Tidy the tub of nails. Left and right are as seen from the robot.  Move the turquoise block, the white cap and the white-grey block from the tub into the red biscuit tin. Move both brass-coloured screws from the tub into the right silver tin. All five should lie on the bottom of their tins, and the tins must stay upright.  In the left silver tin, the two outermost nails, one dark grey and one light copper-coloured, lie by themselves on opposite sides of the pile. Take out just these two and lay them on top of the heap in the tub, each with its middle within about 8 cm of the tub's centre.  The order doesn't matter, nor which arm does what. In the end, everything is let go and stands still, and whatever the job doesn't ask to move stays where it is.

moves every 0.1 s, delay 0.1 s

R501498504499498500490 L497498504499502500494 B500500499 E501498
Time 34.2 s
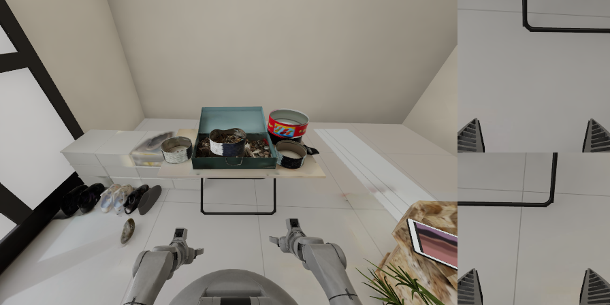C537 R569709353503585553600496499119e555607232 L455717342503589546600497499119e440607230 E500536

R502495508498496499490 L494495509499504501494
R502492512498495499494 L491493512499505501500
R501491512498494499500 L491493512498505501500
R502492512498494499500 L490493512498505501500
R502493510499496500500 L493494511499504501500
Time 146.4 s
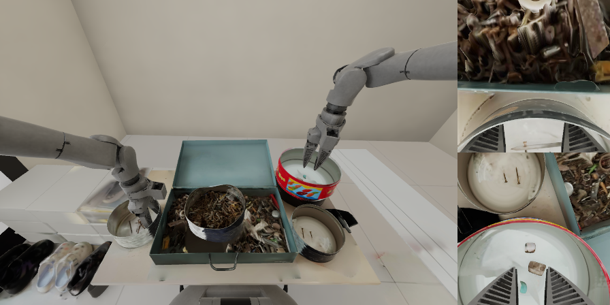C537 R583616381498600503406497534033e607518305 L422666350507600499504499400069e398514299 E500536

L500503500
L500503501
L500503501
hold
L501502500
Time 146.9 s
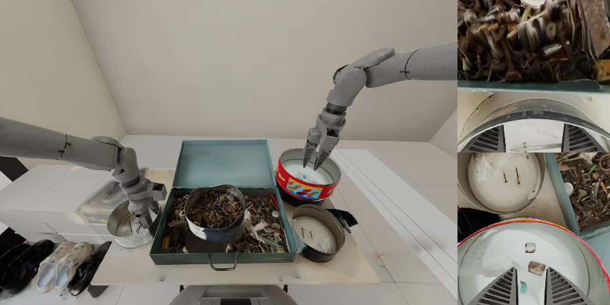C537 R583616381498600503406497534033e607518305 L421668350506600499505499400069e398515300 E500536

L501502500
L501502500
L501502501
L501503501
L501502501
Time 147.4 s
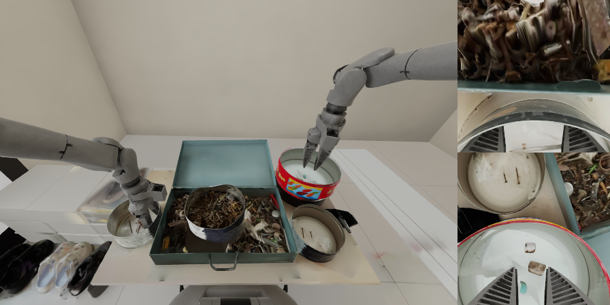C537 R583616381498600503406497534033e607518305 L421669350506600499505499400069e398516300 E500536

L501502500
L501502501
L501502500
L501502500
L501502500
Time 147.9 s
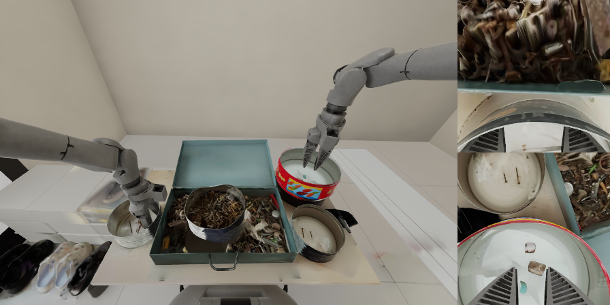C537 R583616381498600503406497534033e607518305 L421669350506600499505499400069e398516300 E500536

hold
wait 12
L501501500
L501501500500501500495
L500501499500501500495
L500501499499501500494
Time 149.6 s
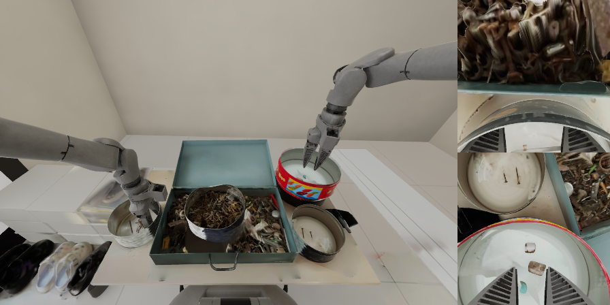C537 R583616381498600503406497534033e607518305 L422669350506600500505499400064e398516300 E500536

L500501498499501500494
L500501498499501500494
L500501498500500500494
L500501498500500500495
L500501498499500500495
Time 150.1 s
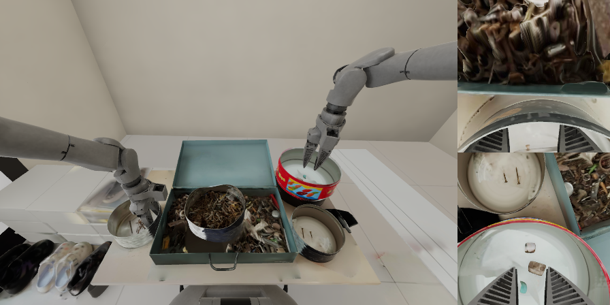C537 R583616381498600503406497534033e607518305 L422669350507600500504499400059e399516301 E500536

L500501498499501500507
L500501498
L500501498
L500501498
L500501498
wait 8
L499492500e498495497
L496470502e493482489
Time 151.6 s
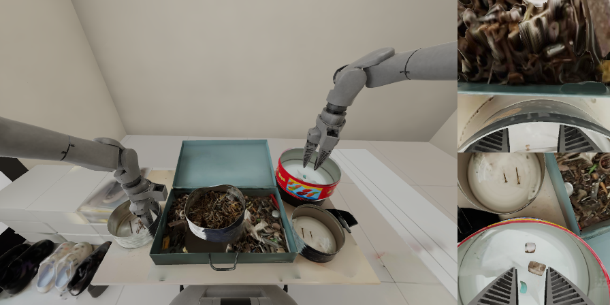C537 R583616381498600503406497534033e607518305 L422668349507600498504498400059e398514299 E500536

L494444505e488468479
L495429507e486462472
L499432507e487466471
L500452506e491478478
L500477505e496490489
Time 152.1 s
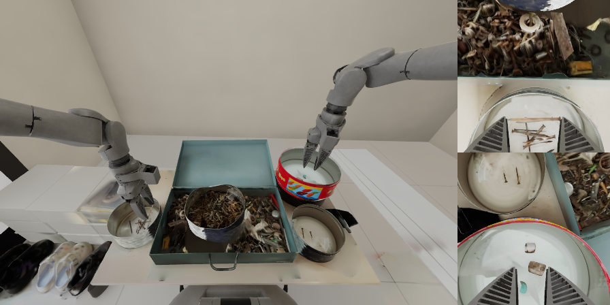C537 R583616381498600503406497534033e607518305 L421642349507600498503497400059e394503291 E500536

L499493503
L499498501
L499499501
L498499501
L498499501
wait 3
L504497505501502501500e503498503
L520488514501509501500e513491512
L544478524502518501500e527484524
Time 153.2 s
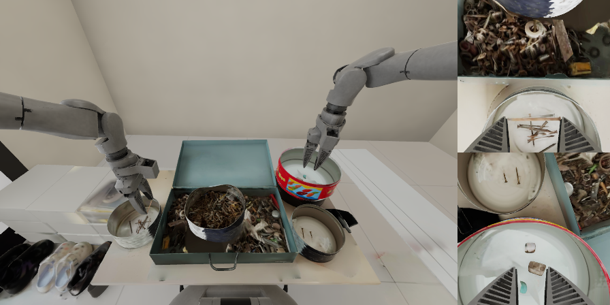C537 R583616381498600503406497534033e607518305 L423638352506600499499499400059e397499291 E500536

L566473526501526500500e541479531
L583473518500532500500e550479534
L590477507499533501500e555481532
L587483494498531501500e554486526
L572490487498526500500e546491519
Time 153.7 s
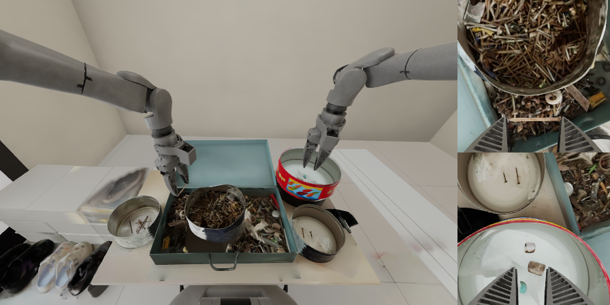C537 R583616381498600503406497534033e607518305 L462625360505600498451500413059e414491303 E500536

L547495488498517500500e531495511
L521499493499507500500e514499506
L506501497
L502501498
L502500499
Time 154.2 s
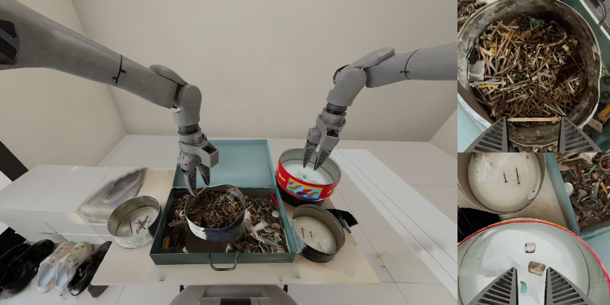C537 R583616381498600503406497534033e607518305 L473624357504600496439499421059e425491308 E500536

L502500499
L502501499
L502501499
L502500499
L502500499
L502501499
L502501499
L502500499
L502500499
L502500499
L502523501e506513509
L502566501e513538523
L500579496e514546525
L500548491e509529515
L501515496
L501502501
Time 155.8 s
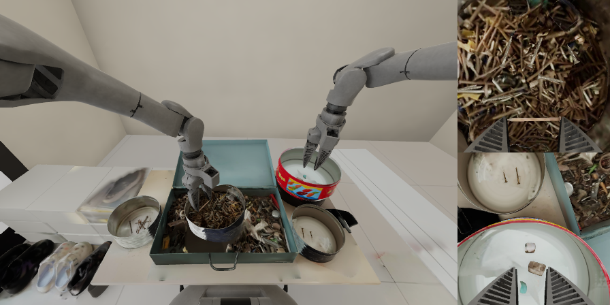C537 R583616381498600503406497534033e607518305 L473646356504600495439499421059e428501314 E500536

hold
hold
L501501501500500500514
L501501501500500500512
L500500501500500500507
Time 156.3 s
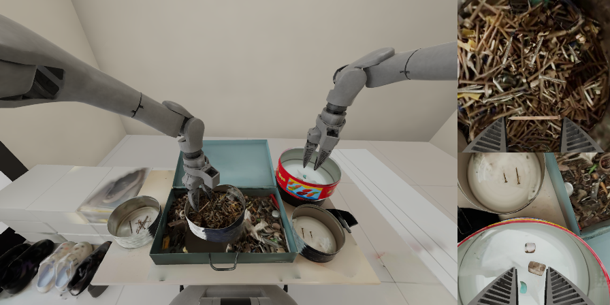C537 R583616381498600503406497534033e607518305 L473646357504600495439499421070e428500314 E500536

hold
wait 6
L501481501e498489495
L501446501e492468484
L502435501e490462480
L501460503e494477487
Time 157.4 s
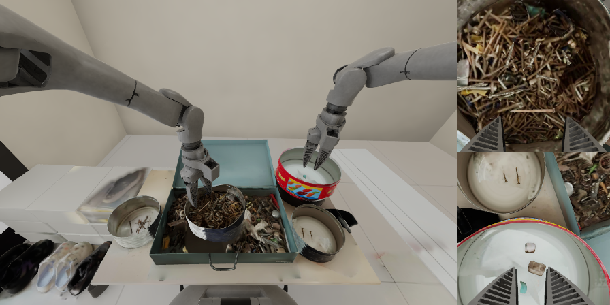C537 R583616381498600503406497534033e607518305 L473634356504600494439498421070e427496311 E500536

L500487501
L500498498
L500500498
L500501498
L500501498
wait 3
L496500503500501500500e498500499
L482499513503502499500e489501496
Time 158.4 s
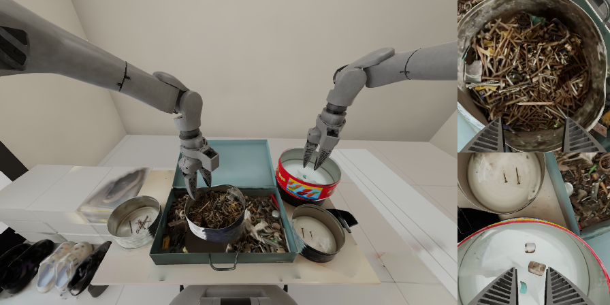C537 R583616381498600503406497534033e607518305 L473628357504600495439499421070e423491307 E500536

L462498526507504499500e476502491
L444497532509506499500e465504485
L429499528509508500500e458507480
L417504516507509500500e454510475
L410510499504509501500e453513470
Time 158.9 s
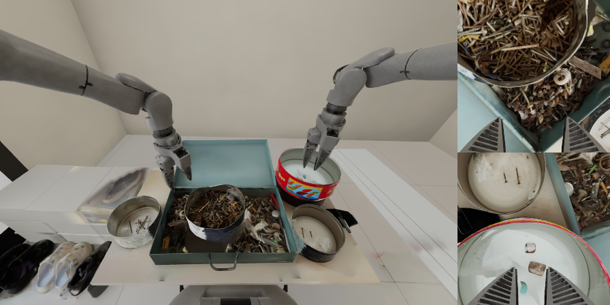C537 R583616381498600503406497534033e607518305 L447629367504600506430507429070e411493302 E500536

L410516482502509502500e454516467
L417522466499509502500e458518466
L428525454496508501500e464520467
L443524451495507501500e472519471
L459520457495506500500e480515477
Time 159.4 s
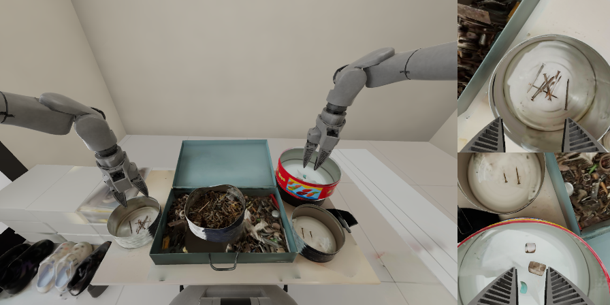C537 R583616381498600503406497534033e607518305 L403641350499600503418501443070e392501287 E500536

L477512474497503500500e488510486
L491505490e495504494
L497501498
hold
hold
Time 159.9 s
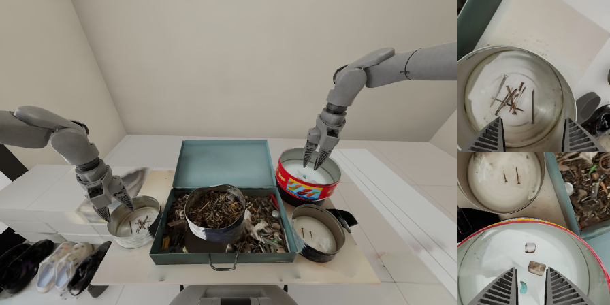C537 R583616381498600503406497534033e607518305 L398644343500600500416500445070e387504282 E500536

hold
L499500501500500500460
L500500501500500500460
L500500501500500500469
L500500501500500500495
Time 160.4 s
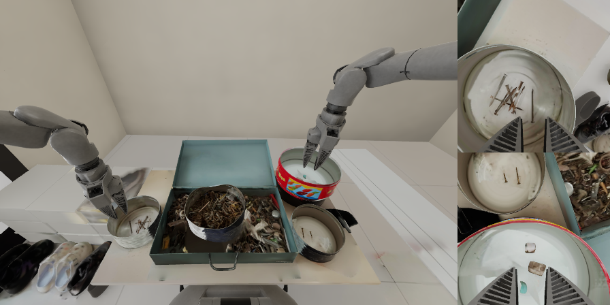C537 R583616381498600503406497534033e607518305 L397644343499600500416499445023e387504282 E500536

hold
hold
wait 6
L499513500e502505506
L499544500e508517521
L497570497e514530533
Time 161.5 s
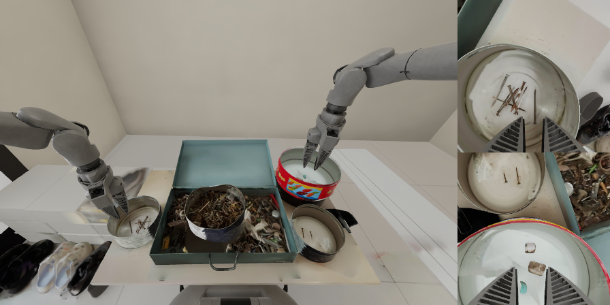C537 R583616381498600503406497534033e607518305 L398650345501600501416501445020e388507285 E500536

L498565491e513530529
L498535490e507517514
L498511495
L497502501
L497501502
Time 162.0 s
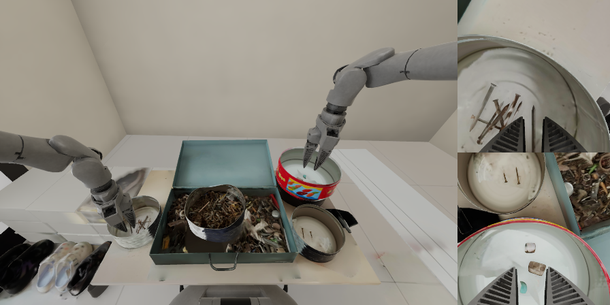C537 R583616381498600503406497534033e607518305 L398666342500600499416500445020e392514293 E500536

L498500501
L498500501
L498500501
L498500501
L498500501
L498500501
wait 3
L500501500
L500503500
L500504500
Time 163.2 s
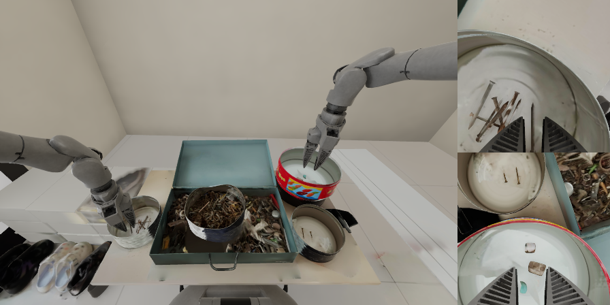C537 R583616381498600503406497534033e607518305 L398667342500600500416499445020e392514293 E500536

L500503500
L500502501
L500502501
L500503501e497505498
L500502501e497505497
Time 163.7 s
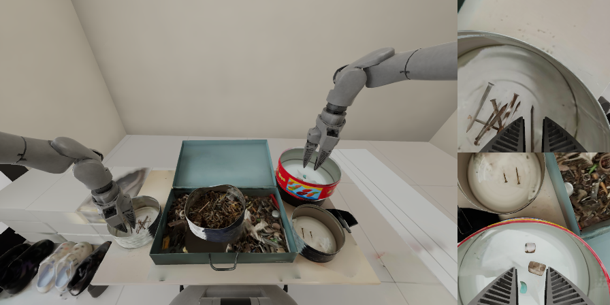C537 R583616381498600503406497534033e607518305 L398667344500600500416500446020e392515293 E500536

L498504496
L499504496
L500502499
L500502500
L500503500
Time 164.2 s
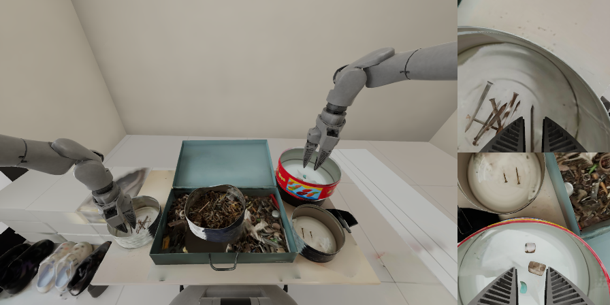C537 R583616381498600503406497534033e607518305 L398669343499600500416499445020e392516293 E500536

L501503499
L501503500
L501502500
L500502500
hold
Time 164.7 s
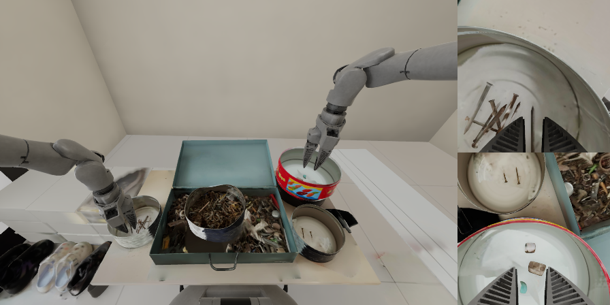C537 R583616381498600503406497534033e607518305 L398669343500600500416500445020e392517293 E500536

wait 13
L500500500
L500500500500500500495
L500501500500500500495
L500501499500500500494
L500501499500500500494
L500501499500500500495
L499501499500500500495
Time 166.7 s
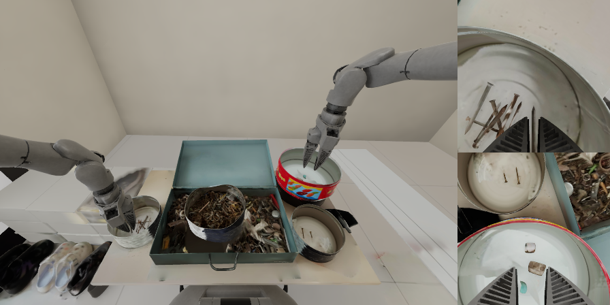C537 R583616381498600503406497534033e607518305 L398669343499600500416500445009e392517293 E500536

L500501499500500500495
L500500499500500499495
hold
hold
hold
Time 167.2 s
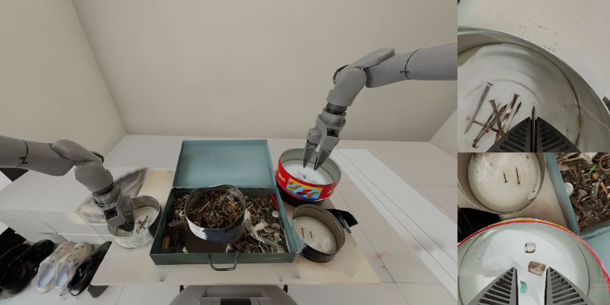C537 R583616381498600503406497534033e607518305 L398669343500600500416500445003e391516292 E500536

L500501499500500500507
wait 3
L499492500e499496498
L498472501499499501500e494486489
L499449504e489477478
L503438504e486474470
L505441503502501498500e487478469
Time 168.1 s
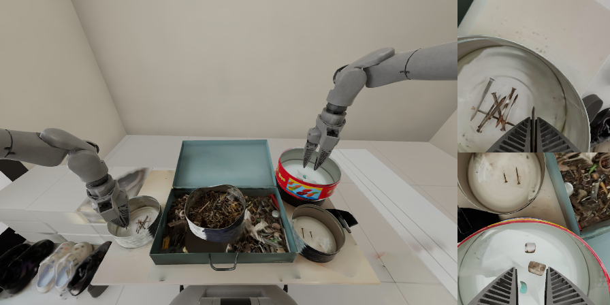C537 R583616381498600503406497534033e607518305 L396657342498600498417497445003e389512288 E500536

L506458504502501498500e491486477
L505478505e496494490
L503493502
L502499500
L502499500
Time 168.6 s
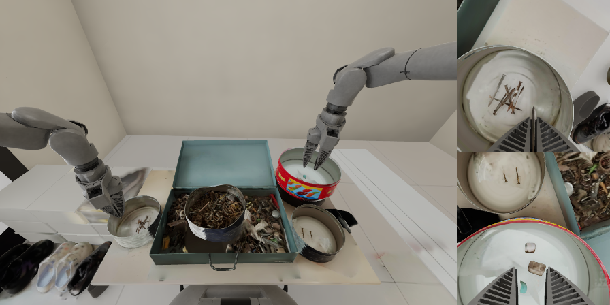C537 R583616381498600503406497534033e607518305 L397644343499600500416500445003e386506280 E500536

L502499500
L502499500
L502499500
L502499500
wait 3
L504497504500502500500e502498503
L514490514501505501500e508491511
L528483525502509502500e518483521
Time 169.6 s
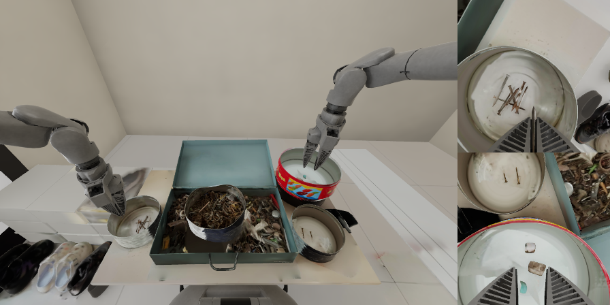C537 R583616381498600503406497534033e607518305 L400642345499600500415500448003e389504283 E500536

L546475536503514502500e528477530
L564472539503518502500e538473536
L580475532502521502500e548473539
L592480521501523501500e556474538
L599486508500524501500e562478535
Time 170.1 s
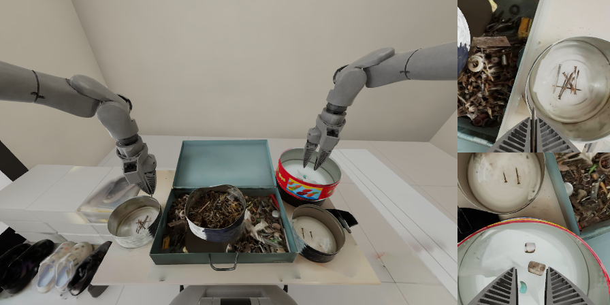C537 R583616381498600503406497534033e607518305 L434629361499600505403500476003e406494297 E500536

L599493494498523501500e564483529
L592499482497521501500e561489524
L577504475497519501500e554493517
L558506475497514501500e542496511
L535505483498509501500e527499506
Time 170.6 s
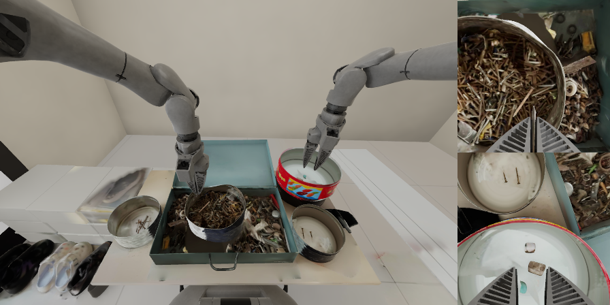C537 R583616381498600503406497534033e607518305 L476627353500600501400500509003e431487308 E500536

L514503493499504500500e511500503
L503502498
hold
hold
hold
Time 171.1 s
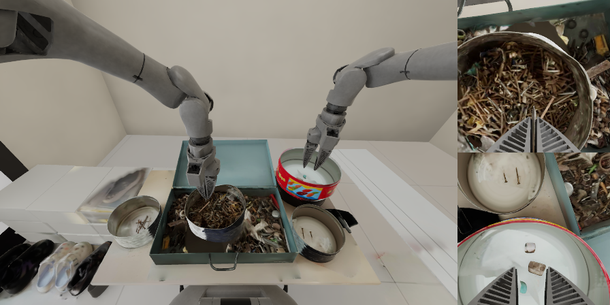C537 R583616381498600503406497534033e607518305 L479628352500600500401500513003e436489310 E500536

L499520502e503512507
L499555502e508533518
L500566499e510540520
L501540495e506525512
L501512498
L500501502
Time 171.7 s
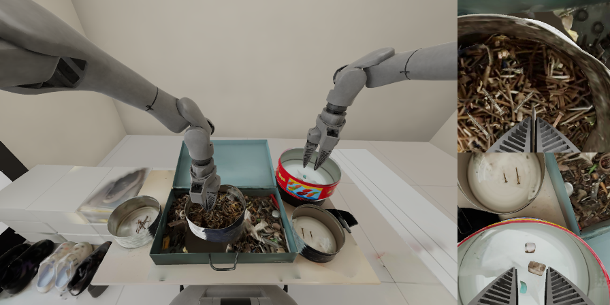C537 R583616381498600503406497534033e607518305 L479646351500600499401500513003e438498315 E500536

L500500503
L500500503
L500501502
hold
L500500502
L500500502
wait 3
L501500501500500500516
L500500501500500500516
L500500501500500500510
hold
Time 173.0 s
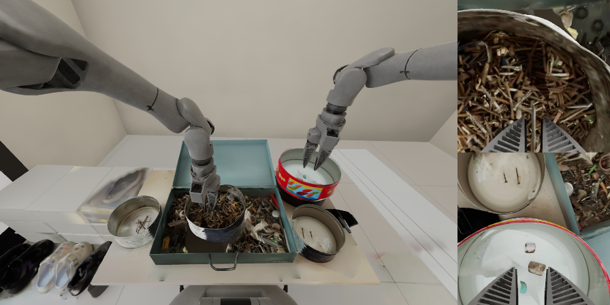C537 R583616381498600503406497534033e607518305 L479646352500600500401500513017e438497315 E500536

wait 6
L500478501e497486494
L500437501e491461481
L501424501e489454475
L500454503e493472484
L498486502
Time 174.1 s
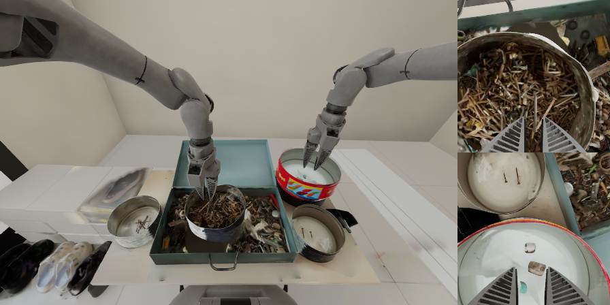C537 R583616381498600503406497534033e607518305 L480627352500600500401500513017e436487310 E500536

L498498499
hold
hold
hold
hold
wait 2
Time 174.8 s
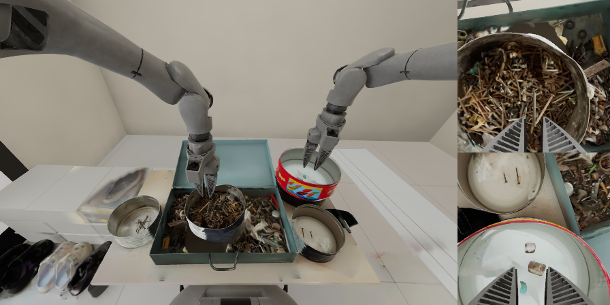C537 R583616381498600503406497534033e607518305 L479625352500600500401500513017e436485308 E500536

hold
hold
hold
hold
hold
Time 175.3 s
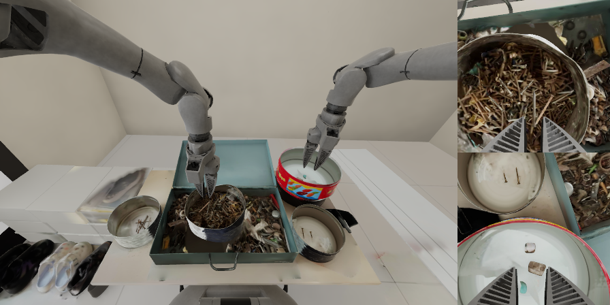C537 R583616381498600503406497534033e607518305 L479625352500600500401500513017e436485308 E500536

hold
hold
hold
hold
hold
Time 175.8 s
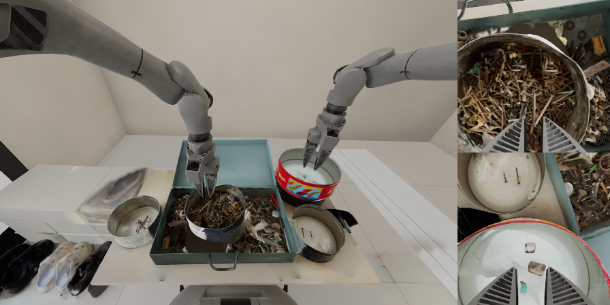C537 R583616381498600503406497534033e607518305 L479625352500600500401500513017e436485308 E500536

done
